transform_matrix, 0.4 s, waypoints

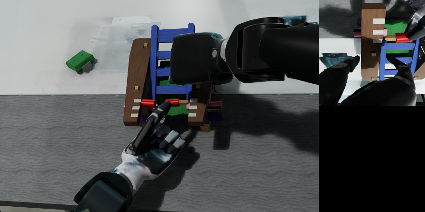R 469 -58 135, 49 3 -87, -3 100 2, 46, tips 3 82 174, 5 150 186, -7 91 119, -28 92 121, -46 95 119. L 435 -4 118, 69 -39 61, 67 3 -74, 12, tips 14 108 163, 16 147 169, 22 103 108, 41 105 108, 58 110 105. Camera -27 -184 720, 58 25 -77, 16 -97 -19
right matrix: -0.874 -0.025 0.486 0.469 -0.012 0.999 0.029 -0.058 -0.486 0.020 -0.874 0.135; gripper: 0.046; thumb: 0.003 0.082 0.174; index: 0.005 0.150 0.186; middle: -0.007 0.091 0.119; ring: -0.028 0.092 0.121; little: -0.046 0.095 0.119
left matrix: -0.276 0.673 0.686 0.435 -0.918 0.025 -0.395 -0.004 -0.283 -0.739 0.611 0.118; gripper: 0.012; thumb: 0.014 0.108 0.163; index: 0.016 0.147 0.169; middle: 0.022 0.103 0.108; ring: 0.041 0.105 0.108; little: 0.058 0.110 0.105

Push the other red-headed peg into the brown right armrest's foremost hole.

right matrix: -0.874 -0.026 0.484 0.475 -0.014 0.999 0.029 -0.060 -0.485 0.018 -0.874 0.128; gripper: 0.052; thumb: 0.003 0.083 0.174; index: 0.005 0.149 0.186
left matrix: -0.281 0.670 0.688 0.435 -0.916 0.027 -0.401 -0.004 -0.287 -0.742 0.606 0.119; gripper: 0.000
